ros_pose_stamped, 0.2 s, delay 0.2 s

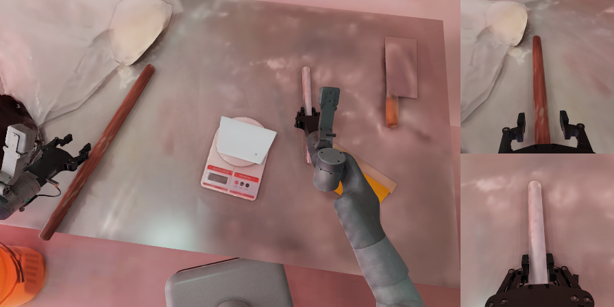R 560 -333 17, 79 -18 -59, -22 -98 0, 24. L 547 274 129, 67 -52 -53, -61 -79 0, 47. Camera 230 -39 877, 28 -6 -96, -20 -98 0
right_pose: {position: {x: 0.5596, y: -0.3327, z: 0.0169}, orientation: {x: 0.886, y: -0.099, z: 0.451, w: 0.050}}
right_gripper: {position: 0.0237}
left_pose: {position: {x: 0.5471, y: 0.2744, z: 0.1289}, orientation: {x: 0.829, y: -0.279, z: 0.459, w: 0.156}}
left_gripper: {position: 0.0471}

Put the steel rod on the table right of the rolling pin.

right_pose: {position: {x: 0.5594, y: -0.3314, z: 0.0333}, orientation: {x: 0.886, y: -0.098, z: 0.451, w: 0.050}}
right_gripper: {position: 0.0000}
left_gripper: {position: 0.0482}
